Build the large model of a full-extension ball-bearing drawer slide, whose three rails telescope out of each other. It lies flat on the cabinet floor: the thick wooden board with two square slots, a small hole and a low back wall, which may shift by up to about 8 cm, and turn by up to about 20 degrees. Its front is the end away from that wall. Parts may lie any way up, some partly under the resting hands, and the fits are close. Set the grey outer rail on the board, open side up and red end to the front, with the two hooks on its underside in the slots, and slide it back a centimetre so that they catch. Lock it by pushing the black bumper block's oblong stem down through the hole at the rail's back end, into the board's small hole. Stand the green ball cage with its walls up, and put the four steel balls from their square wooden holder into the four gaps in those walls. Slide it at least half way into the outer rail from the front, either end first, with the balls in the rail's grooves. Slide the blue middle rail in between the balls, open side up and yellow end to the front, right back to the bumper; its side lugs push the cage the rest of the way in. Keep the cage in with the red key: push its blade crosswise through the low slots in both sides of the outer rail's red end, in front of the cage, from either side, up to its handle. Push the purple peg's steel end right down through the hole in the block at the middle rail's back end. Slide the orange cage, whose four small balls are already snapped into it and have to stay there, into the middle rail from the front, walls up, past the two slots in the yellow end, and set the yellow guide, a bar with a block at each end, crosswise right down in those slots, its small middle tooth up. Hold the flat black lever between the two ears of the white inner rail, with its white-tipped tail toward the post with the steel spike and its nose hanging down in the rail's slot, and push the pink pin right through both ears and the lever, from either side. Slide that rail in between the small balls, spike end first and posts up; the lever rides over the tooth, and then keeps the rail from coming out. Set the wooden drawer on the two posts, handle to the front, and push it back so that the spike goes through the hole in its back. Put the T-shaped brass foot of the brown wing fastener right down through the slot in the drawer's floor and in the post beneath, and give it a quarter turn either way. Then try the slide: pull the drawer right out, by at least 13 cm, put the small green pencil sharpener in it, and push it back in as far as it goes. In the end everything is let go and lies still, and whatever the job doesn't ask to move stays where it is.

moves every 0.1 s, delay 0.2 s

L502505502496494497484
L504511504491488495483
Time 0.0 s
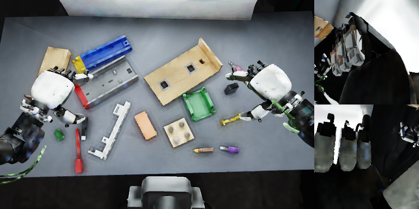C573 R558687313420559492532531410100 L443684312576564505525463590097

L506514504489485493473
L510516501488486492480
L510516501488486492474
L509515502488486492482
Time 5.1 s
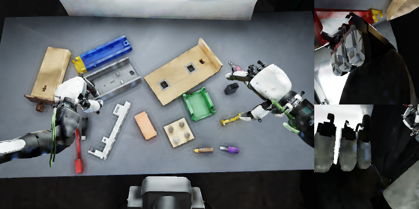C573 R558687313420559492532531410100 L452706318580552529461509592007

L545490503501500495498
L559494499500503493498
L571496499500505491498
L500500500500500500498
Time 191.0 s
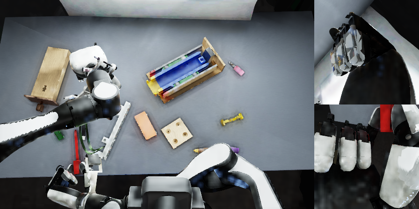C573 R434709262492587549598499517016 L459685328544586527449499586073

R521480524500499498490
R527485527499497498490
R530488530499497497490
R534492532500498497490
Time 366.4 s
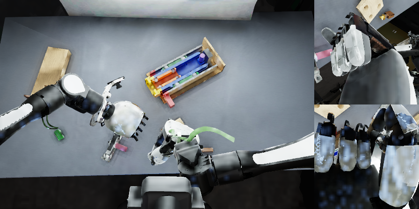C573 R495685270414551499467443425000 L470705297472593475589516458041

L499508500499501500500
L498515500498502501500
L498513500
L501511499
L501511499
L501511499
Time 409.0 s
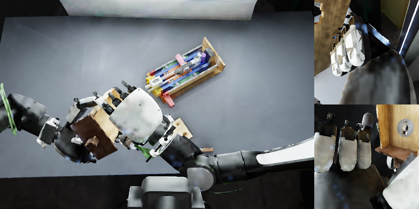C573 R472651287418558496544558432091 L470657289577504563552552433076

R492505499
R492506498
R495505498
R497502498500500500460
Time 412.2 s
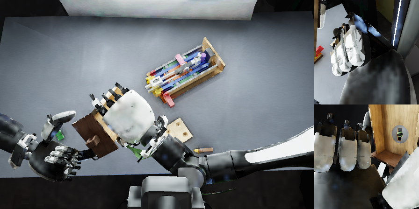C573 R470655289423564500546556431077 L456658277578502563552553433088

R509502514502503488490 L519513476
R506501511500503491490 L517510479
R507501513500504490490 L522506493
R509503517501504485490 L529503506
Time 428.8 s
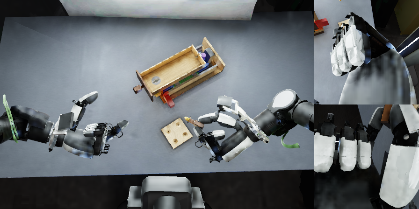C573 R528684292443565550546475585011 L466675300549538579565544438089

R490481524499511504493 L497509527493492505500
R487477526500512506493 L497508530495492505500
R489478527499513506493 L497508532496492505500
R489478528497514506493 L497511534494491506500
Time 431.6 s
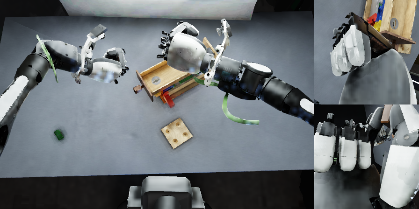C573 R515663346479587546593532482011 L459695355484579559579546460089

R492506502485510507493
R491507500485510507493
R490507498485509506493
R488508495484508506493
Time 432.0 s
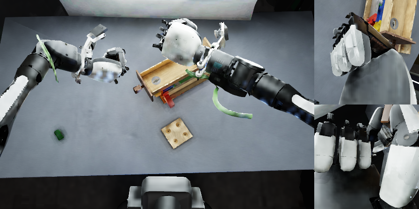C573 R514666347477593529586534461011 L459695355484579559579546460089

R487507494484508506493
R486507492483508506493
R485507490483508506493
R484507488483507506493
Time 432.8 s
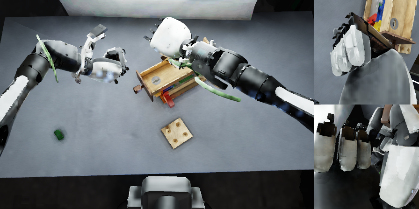C573 R505674339462592488567519429011 L459694355484579559579546460089

R485505485487503502493
R486504486489503503493
R490506491493502503493
R494507496497500501493
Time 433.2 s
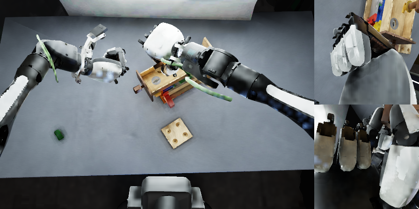C573 R500676333457587473562506422011 L459694355484579559579546460089

R497508498
R497507498498501501493
R497506499
R497506499499500500493
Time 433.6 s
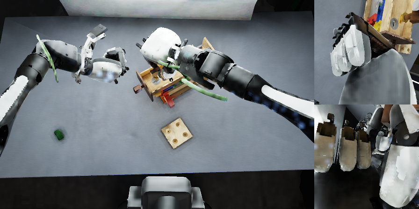C573 R498679330455584469560503420011 L459694355484579559579546460089

R497506499
R497504499
R498501500
hold
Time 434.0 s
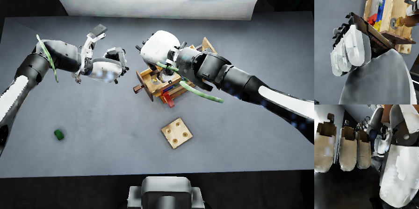C573 R497682329455583468560501420011 L459694355484579559579546460089

R499499501
R499499501
R499499501
hold
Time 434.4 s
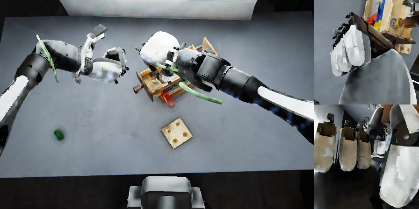C573 R497682329455583468560501420011 L459694355484579559579546460089

hold
R501500501499498500493
R502502501499495500493
R499501498496499503493
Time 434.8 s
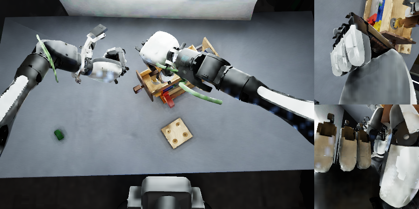C573 R498683330457584468562502421011 L459694355484579559579546460089

R497499497496502504493
hold
hold
hold
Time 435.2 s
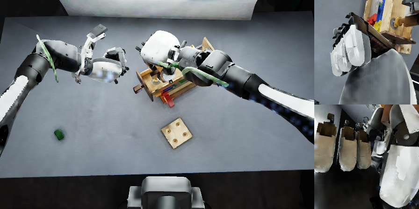C573 R498683330456583466563501423011 L459694355484579559579546460089

hold
R501502500
R501503499
R501504499
R501504500
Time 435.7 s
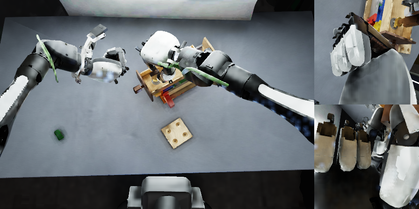C573 R498683330456583466563501422011 L459694355484579559579546460089

R500504500
R499503499
R499503500
R500504500
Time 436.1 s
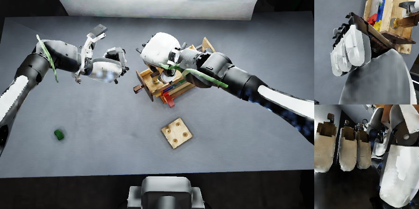C573 R498684330456583466563501423011 L459695355484579559579546460089

R500503500
hold
hold
hold
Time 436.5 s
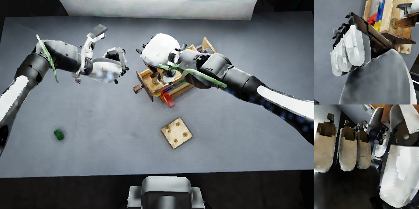C573 R498685330456583466563501423011 L459695355484579559579546460089

hold
R500502499
R500504499
R500505500
R500506500
R499504499
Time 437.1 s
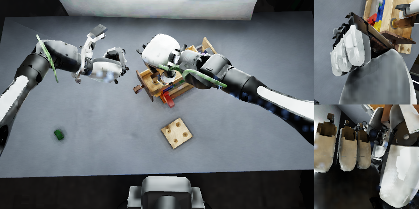C573 R498686330456583466563502423011 L459695355484579559579546460089

R500502499
R500502499
R500502499
R500502499
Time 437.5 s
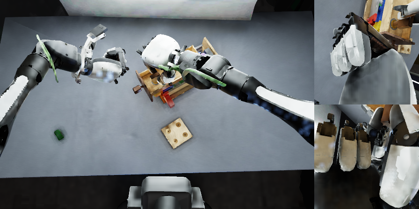C573 R498687330455582465563502422011 L459695355484579559579546460089

R500502499
R500502499
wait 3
R500501500
R499500500500501500493
R500500501500502500493
R502500502501502499493
R502500501501503499493
R502500502502504499493
R503500503503503498493
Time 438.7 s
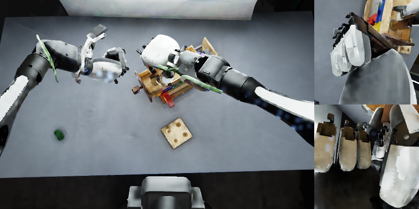C573 R497687329453581465560501420011 L459695355484579559579546460089

R504500503503503498493
R504500503503505498493
R504500503503506498493
R504499503503509498493
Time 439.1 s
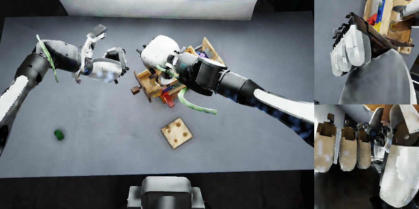C573 R496687329451581468556501417011 L459695355484579559579546460089

R503499502502513499493
R503500502503515498493
R503499502502518499493
R502500501502519500493
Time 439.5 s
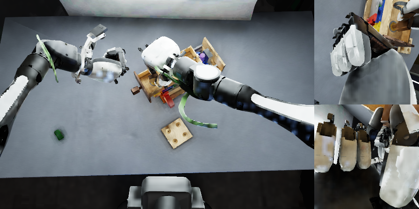C573 R497687329447581475544501410011 L459695355484579559579546460089

R501500501502519500493
R501499501502519500493
R500498502502519501493
R500498502501519501493
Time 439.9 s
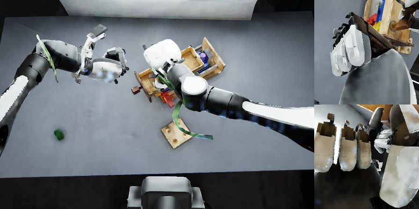C573 R497687328444582489522502402011 L459695355484579559579546460089

R500498502501520501493
R499498502501520502493
R498498501501520503493
R497498501500520504493
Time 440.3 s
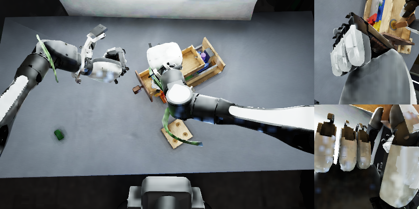C573 R497687329444583504497503400011 L459695355484579559579546460089

R497498501499519505493
R497498501499519505493
R496498501499519505493
R496498501498519505493
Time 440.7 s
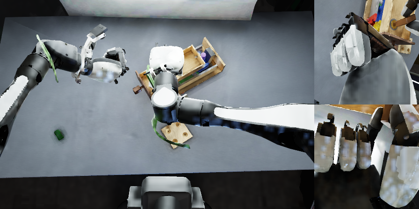C573 R498687328445582516472501404011 L459695355484579559579546460089

R496498501498519505493
R495498501498519504493
R495498501498519504493
R495498500498520504493
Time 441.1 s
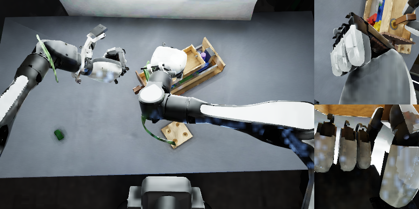C573 R498687329448581526450496413011 L459695355484579559579546460089

R495499500498520504493
R495499500500512504493
R495499501501505503493
R496499502502503503493
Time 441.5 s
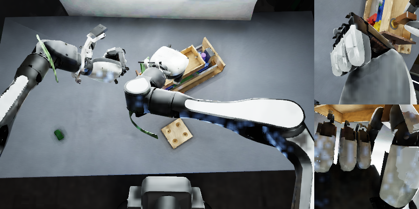C573 R498687328454582534432492427011 L459695355484579559579546460089

R496499502502502503493
R497499502502502503493
R497499502502502503493
R498499502501502502493
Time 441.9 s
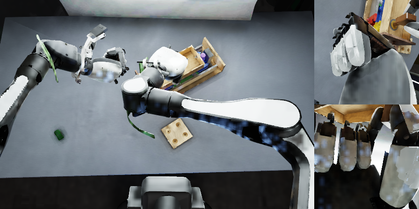C573 R497687328454582535431492429011 L459695355484579559579546460089

R499499502
R498499501
R499499501
hold
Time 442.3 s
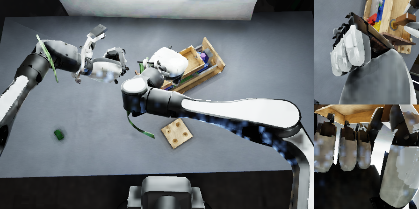C573 R497687328454581536429491430011 L459695355484579559579546460089

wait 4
R499499501499505502493 L492487500
R499499501498510503493 L484475500
R499500500499507502493 L485479502
R499500500 L481478502
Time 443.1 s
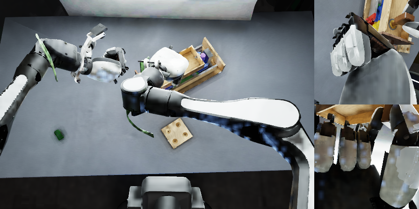C573 R497687328454580538426489433011 L459692355484579559579546459089

L479475500
L484476500
R499500500500500500524 L480474501
R499500500500500500524 L478472500
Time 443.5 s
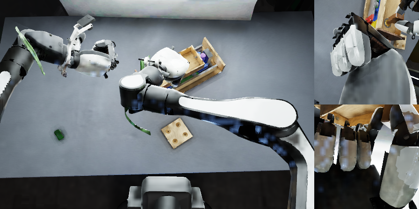C573 R497686328455580539424488436011 L453683356485579559579546460089

R500500500500500500516 L482475500
R502486501497496503511 L480475502
R502474501494492507508 L478474501
R503464504495488508507 L485482501
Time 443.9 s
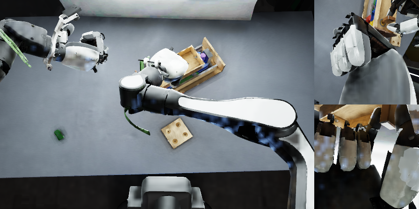C573 R496687327453580537425486436021 L447673356485579559579546459089

R506461506497486507506 L492493500
R507471505499492505505 L496501499
R507482504500499502505
R493493497497503505505
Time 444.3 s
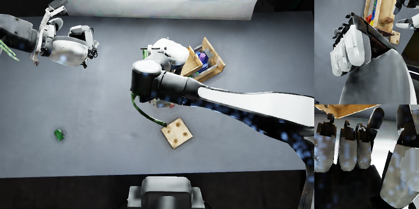C573 R495675327441578522439475425023 L442667356485579560579546460089

R479498490494504511505
R471503487492505513505
R467507486491505514505
R477505490494503509505
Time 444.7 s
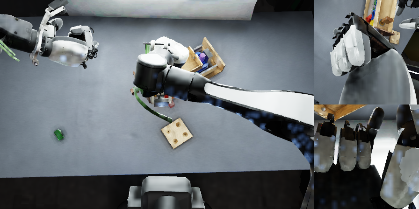C573 R491673325434572520439464429024 L442667356485579560579546460089

R478506489493504508505
R473508488491507511505
R481506491494504507505
R480505489494504507506
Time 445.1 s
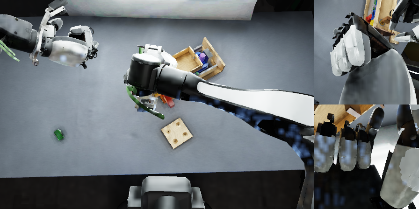C573 R481675321424562519441447439024 L442667356484579560579546460089

R475506488492508511506
R470506487490509513506
R469507485489509512505
R470505486489510511506
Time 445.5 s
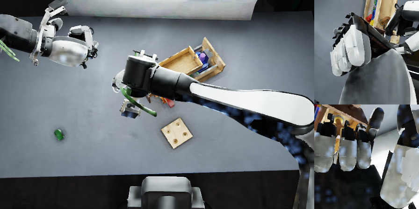C573 R471677317417552521445432451025 L442667356484579560579546460089

R471504486489510511506
R473503487489510510506
R474503488489510510506
R474502490489511510506
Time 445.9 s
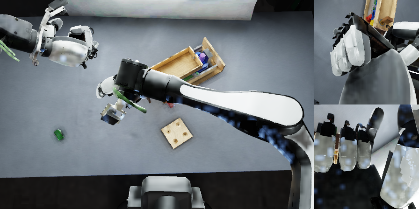C573 R459679312413541528452417471026 L442667356484579560579546460089

R475502490489511509506
R476502490489511509506
R477502491489511508506
R479502492488512508506
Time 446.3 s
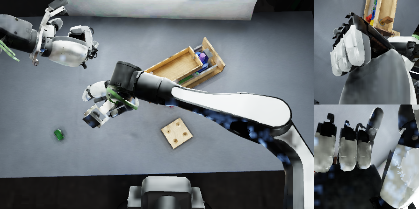C573 R450680309413534537461408493027 L442667356484579560579546460089

R479502493488512508506
R480502493488512507506
R481502493488512506506
R482502493488512506506
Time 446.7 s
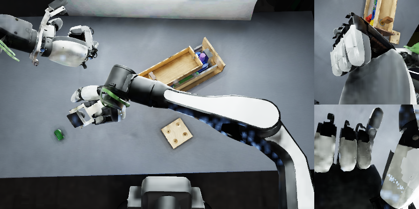C573 R441681307417531547473405515029 L442667356484579560579546460089

R482503494488512506506
R484503495488513505506
R485503496488513505506
R485503495488512505506
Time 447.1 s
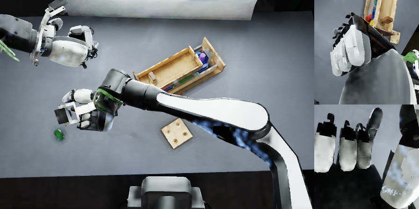C573 R435682305425533558487408536030 L442667356484579560579546460089

R486504495488513504505
R487505495487513504506
R487505495487512504506
R488506496487512503506
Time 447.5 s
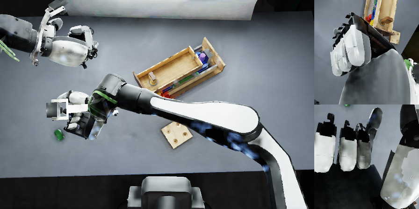C573 R430683304435539565502415553031 L442667356484579560579546460089

R489506496487512503505
R489506495487513503506
R490507495487513503506
R490507494487512502506
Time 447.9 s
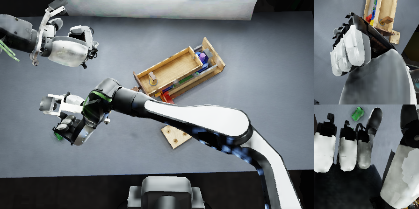C573 R426685304446549568518427566032 L442667356484579560579546460089

R491507494487512502505
R491507494487512502506
R492508494486512501506
R492509493486512501506
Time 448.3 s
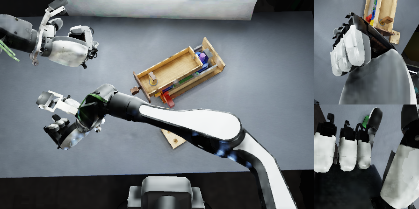C573 R423688302458561567534442574033 L442667356484579560579546460089

R492509493486512501505
R493509492486512501505
R493509491486512501505
R494509491486512501506
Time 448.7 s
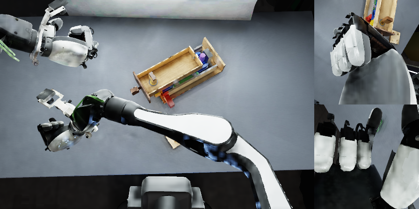C573 R420692300469574560549458577034 L442667356484579560579546460089

R494510491486512500506
R494510490486511500506
R494509490486511500505
R494509489486511500505
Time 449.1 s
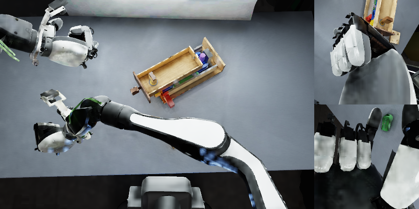C573 R419696298479585548563475573035 L442667356484579560579546460089

R494509488486511500505
R495510487486511500505
R495509488487510500505
R496506492491506500505
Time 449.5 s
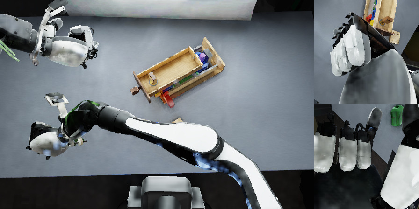C573 R417700294486594532575489565035 L442667356484579560579546460089

R497506495495503500505
R498506496496503499505
R499507496496503499500
R498506495496502500500
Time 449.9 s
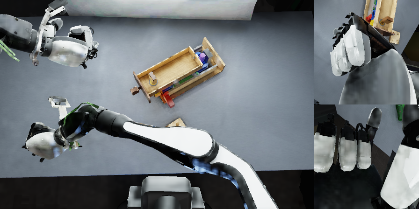C573 R416703291488597522581497558036 L442667356484579560579546460089

R498506496496502500500
R498506496497502500500
R499504497
R499501497
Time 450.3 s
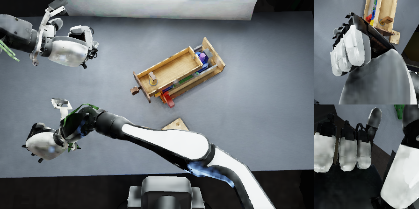C573 R416706290490598517584499555036 L442667356484579560579546460089

hold
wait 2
R499504502501497500500
R500509504501494500500
R501508502500496500500
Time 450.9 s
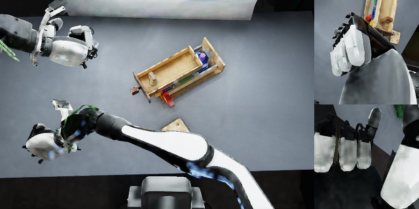C573 R415707289490598516584500555036 L442667356484579560579546460089

R501509499
R499508497
R498508497
R499508498
